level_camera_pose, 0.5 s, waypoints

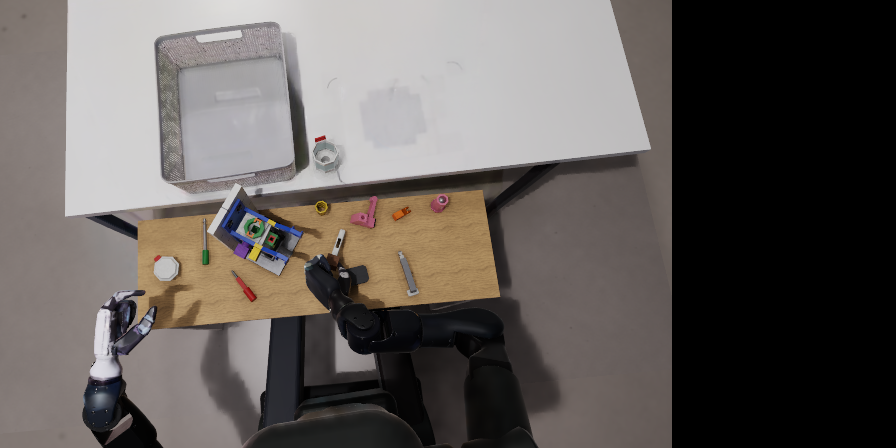R -17 1093 157, 21 88 43, -97 14 20, 28, tips -55 89 160, -59 137 172, -48 91 112, -66 101 104, -85 106 97. L -345 879 59, 83 -8 55, -54 -35 77, 26, tips -5 95 162, -6 148 169, 13 109 112, 26 107 111, 47 108 113. Camera 1061, -1 97 22, 100 1 0
R496773289521588543403514520028t500500500i500500500m500500500r500500500l500500500 L414720265583492555446465577026t500500500i500500500m500500500r500500500l500500500

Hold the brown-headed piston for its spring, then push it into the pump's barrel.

R490762285498600493402500522000 L414720265583492555446465577032
